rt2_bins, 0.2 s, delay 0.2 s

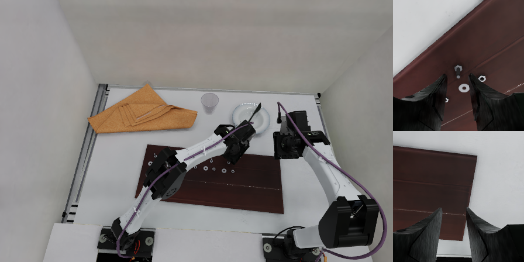R 318 -266 136, 40 4 -92, 7 -100 -1, 32. L 339 -85 47, 30 -25 -92, -63 -77 0, 33. Camera -102 37 995, 51 3 -86, 5 -100 0

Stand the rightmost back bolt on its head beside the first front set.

0 128 128 128 128 128 128 169 128 128 126 128 128 128 169
